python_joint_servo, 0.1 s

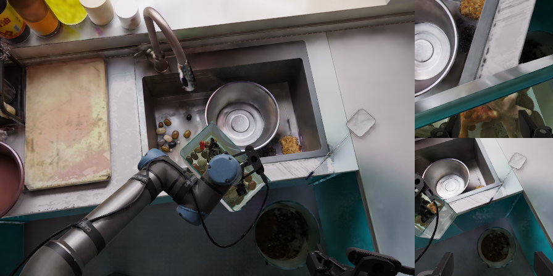R joints -73 -55 -111 -78 83 15, 377 -367 414, 48 0 -88, -1 -100 0, 88. L joints -116 -121 -94 -45 86 25, 553 -138 67, 14 -18 -97, -79 -62 0, 68. Camera 362 -83 1216, 24 5 -97, 21 -98 0
right.servo_j([-1.279, -0.958, -1.934, -1.362, 1.453, 0.264])
right.gripper.move(0.088)
left.servo_j([-2.023, -2.108, -1.633, -0.783, 1.499, 0.440])
left.gripper.move(0.068)

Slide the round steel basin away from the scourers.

left.servo_j([-2.022, -2.091, -1.618, -0.814, 1.499, 0.441])
